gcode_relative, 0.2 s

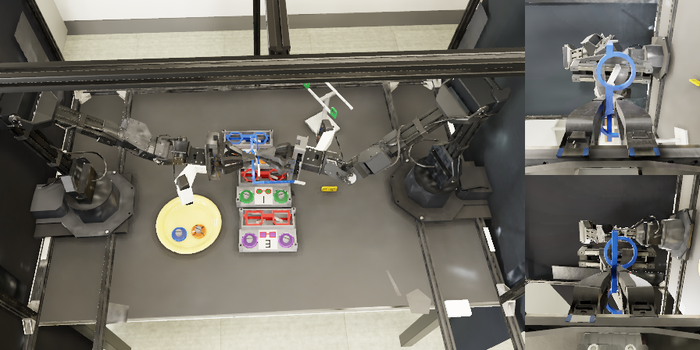R -24 8 275, 28 96 6, 2 6 -100, 6. L -41 36 276, -15 -99 -3, 0 3 -100, 7. Camera -628 38 1175, 52 -3 -86, -5 -100 0

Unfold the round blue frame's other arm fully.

T1 G91 G1 X3.8 Y-7.1 Z-0.9 A0.4 B0.2 C4.5 S4.5
T2 G91 G1 X0.1 Y0.0 Z-0.4 A0.0 B0.0 C0.0 S0.0
